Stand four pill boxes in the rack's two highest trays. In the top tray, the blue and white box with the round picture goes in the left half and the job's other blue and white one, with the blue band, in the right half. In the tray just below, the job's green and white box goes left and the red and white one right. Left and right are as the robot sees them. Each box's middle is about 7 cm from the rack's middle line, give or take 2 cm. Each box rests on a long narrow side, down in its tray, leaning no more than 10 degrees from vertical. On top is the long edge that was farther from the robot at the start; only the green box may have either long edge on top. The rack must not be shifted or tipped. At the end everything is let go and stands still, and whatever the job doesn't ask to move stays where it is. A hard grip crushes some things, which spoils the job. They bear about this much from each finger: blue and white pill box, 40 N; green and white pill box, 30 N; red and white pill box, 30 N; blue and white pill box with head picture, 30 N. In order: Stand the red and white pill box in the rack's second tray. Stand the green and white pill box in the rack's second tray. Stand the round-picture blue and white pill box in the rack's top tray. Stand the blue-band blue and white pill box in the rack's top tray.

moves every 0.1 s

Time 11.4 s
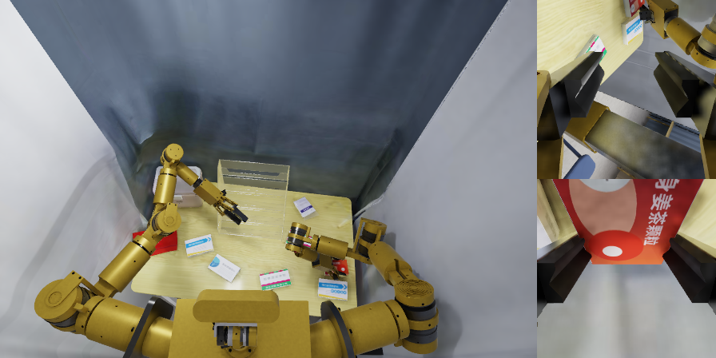C559 R588864349566575502496501600059e590781339 L475806379573552456550415484044e408756354

R488470504501499502500
R471471511502498505500
R457476515503497508500
R446478517503497509500
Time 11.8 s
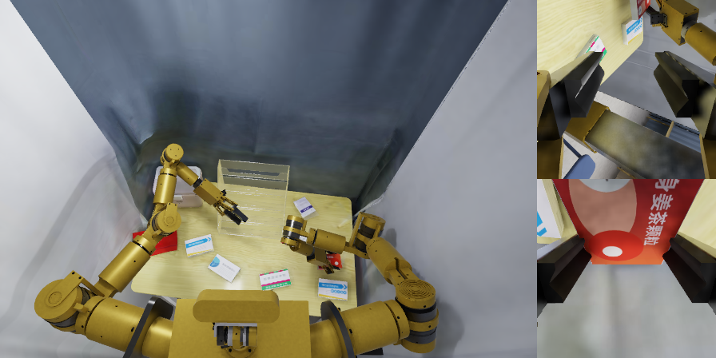C559 R576853353560580506494497600059e585776343 L475806379573552456550415484044e408756354

R442479517503496510500
R440478516504496510500
R441477516504496510500
R440476515504495510500
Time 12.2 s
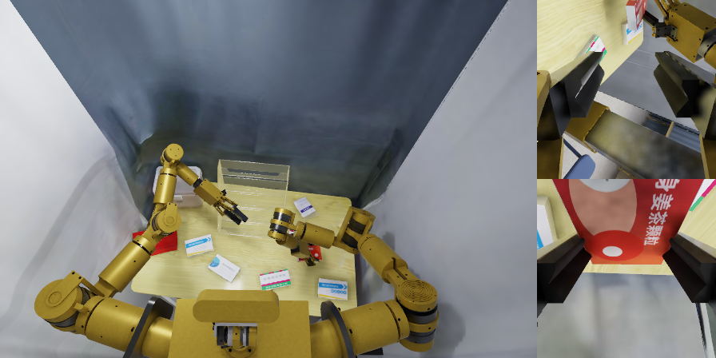C559 R552844360548587513489491599059e573769345 L475806379573552456550415484044e408756354

R441476515505496511500
R441476514505496511500
R441475514504495510500
R441475513505495510500
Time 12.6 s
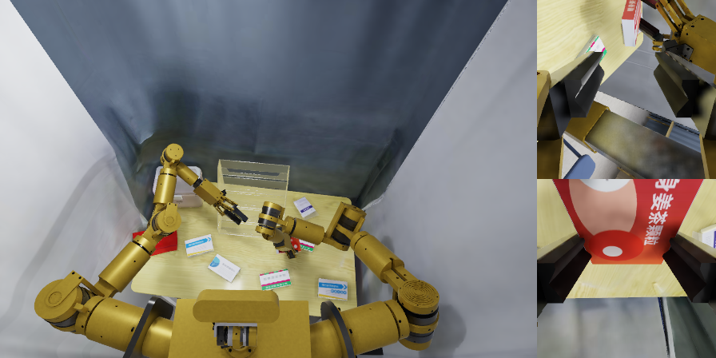C559 R528835367533592522485482597059e562761345 L475806379573552456550415484044e408756354

R441475513505496510500
R444476511505496509500
R448476509505496508500
R462482506504497506500 Le498505498
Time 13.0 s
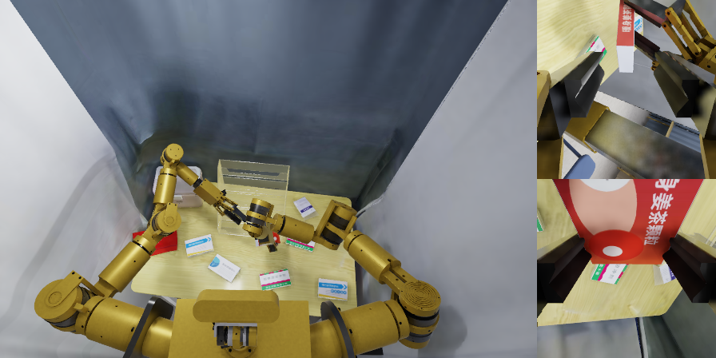C559 R506826371520593530482473595059e552754343 L476805379573552456550415484044e408756354

R476488504503498504500 Le498505498
R489495501 L498502500
R497498500
hold
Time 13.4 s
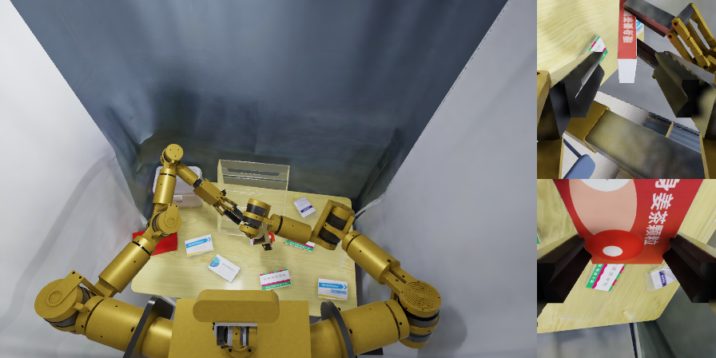C559 R502824372517593532482471594059e550752342 L475806379573552456551415484044e407757354

hold
hold
hold
hold
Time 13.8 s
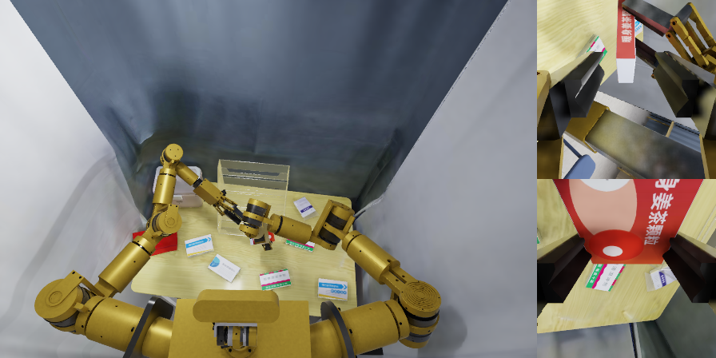C559 R502824372517593532482471594060e550752342 L475806379573552456550415484044e407757354

L504503499
L508506498
L515512494500501501495
L520516491500501501495
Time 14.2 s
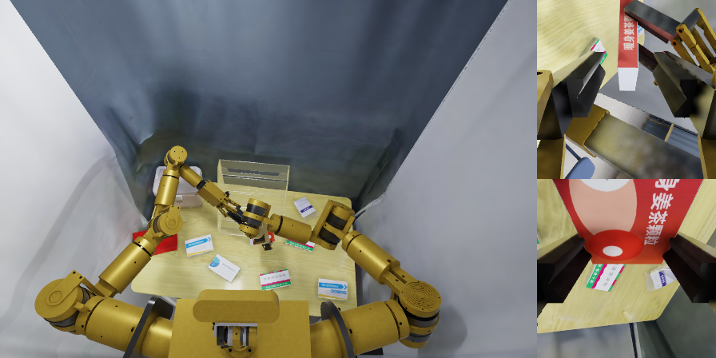C559 R502824372517593532482471594060e550752342 L480809378573552456551415484041e408758353

L520516489500501500490
L519514488500501500491
L514510491500501500490
L509506493500500500490
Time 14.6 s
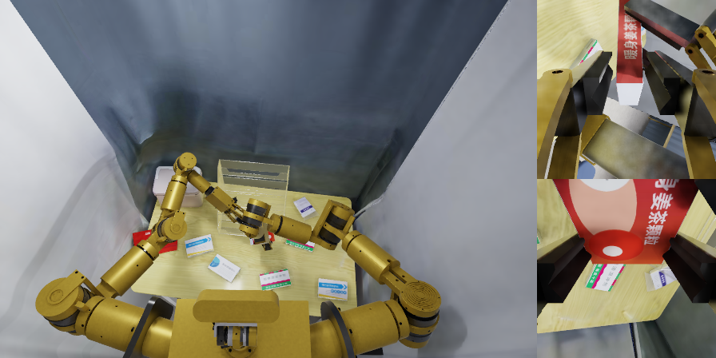C559 R502824372517593532482471594060e550752342 L486814374573552456551415484027e411760350

L504503497500500500490
L502501498500500500490
L500500500500500500490
L500500500500500500490
